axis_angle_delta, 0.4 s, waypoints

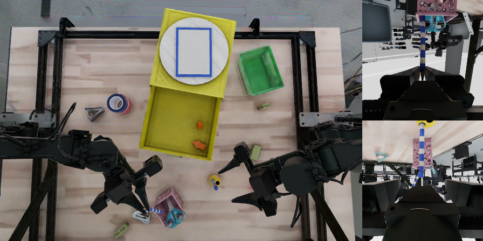R -133 -136 151, -39 82 -43, -91 -42 2, 78. L -176 86 189, -82 -55 -16, 56 -83 -1, 8. Camera 1 3 699, 8 -2 -100, 0 -100 2

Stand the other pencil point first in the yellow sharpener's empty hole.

right position: 0.0 0.0 0.0; rotation: -0.95 -0.32 0.01 0.1; gripper: 7.9
left position: 0.0 -0.2 5.0; rotation: -0.73 -0.67 0.11 0.9; gripper: 0.0
